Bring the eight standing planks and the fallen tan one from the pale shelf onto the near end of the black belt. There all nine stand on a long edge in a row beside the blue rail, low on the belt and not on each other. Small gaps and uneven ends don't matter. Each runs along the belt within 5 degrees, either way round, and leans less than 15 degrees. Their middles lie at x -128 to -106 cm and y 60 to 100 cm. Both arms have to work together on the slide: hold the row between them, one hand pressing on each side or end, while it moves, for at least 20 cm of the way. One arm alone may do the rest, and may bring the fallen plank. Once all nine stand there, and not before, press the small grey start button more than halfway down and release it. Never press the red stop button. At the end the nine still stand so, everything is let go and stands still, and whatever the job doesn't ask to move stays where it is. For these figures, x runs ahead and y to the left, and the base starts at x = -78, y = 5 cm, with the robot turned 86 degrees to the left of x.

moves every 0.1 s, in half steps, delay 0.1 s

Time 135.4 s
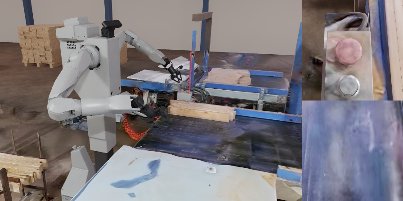C520 R520675621575565512469550419089e374641589 L568668831562575476463501407086e445577885 E490544

L494472501
L497472502
L496476500
L496478500
L497476502
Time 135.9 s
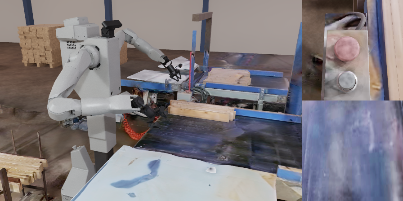C520 R520675621575565512469550419089e374641589 L566664832562575476463500407089e443575885 E490544

L497480502
L499486503
L503490501
L502492499
L502492499
L503492498
L503492501
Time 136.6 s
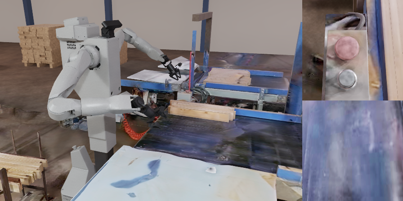C520 R520675621575565512469550419089e374641589 L565662832562575476463501407089e441574885 E490544

L501494502
hold
hold
hold
hold
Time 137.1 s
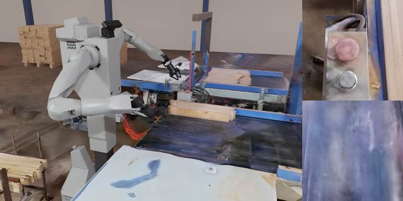C520 R520675621575565512469550419089e374641589 L566661832562575476463501407089e441574885 E490544

hold
hold
hold
hold
hold
